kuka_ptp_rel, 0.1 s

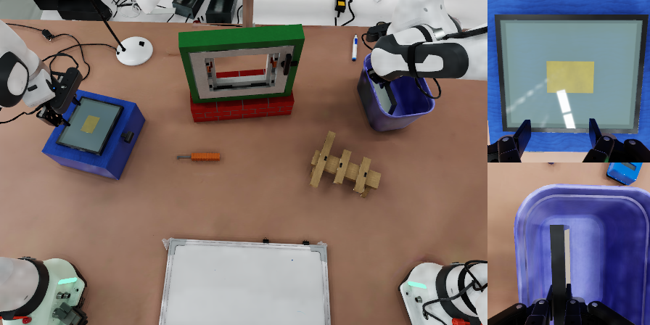R joints 29 24 -18 -113 -5 135 6, 607 -445 130, 5 -20 -98, 17 -96 20, 15. L joints -59 1 58 -143 -2 146 104, 474 520 136, 1 -2 -100, -97 23 -2, 70. Camera 0 2 927, 38 0 -93, 1 -100 1

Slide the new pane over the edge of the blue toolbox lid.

R: GRIP(0.1)
L: PTP_REL {A1 0.46, A2 0.16, A3 0.38, A4 -0.13, A5 -0.05, A6 0.41, A7 0.81}
L: GRIP(69.8)
